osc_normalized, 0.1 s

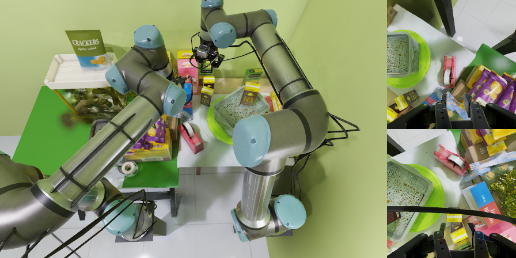R 611 -41 316, 0 0 -100, 44 90 0, 43. L 414 113 343, 3 -12 -99, -54 83 -12, 34. Camera -83 43 1013, 48 -1 -88, -3 -100 -1

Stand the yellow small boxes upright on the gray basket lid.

[0.039, -0.010, -0.123, 0.000, 0.000, 0.000, 0.01, 0.000, 0.000, 0.000, 0.000, 0.000, 0.000, 0.20]
